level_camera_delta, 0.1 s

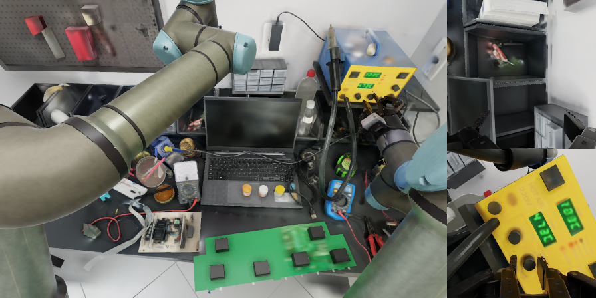R 458 484 575, 11 5 99, 50 -86 -1, 28. L -51 443 706, 5 91 42, 10 -42 90, 87. Camera 760, -3 78 63, 100 3 0

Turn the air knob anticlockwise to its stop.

R496498489501501516499 L500500500500500500500
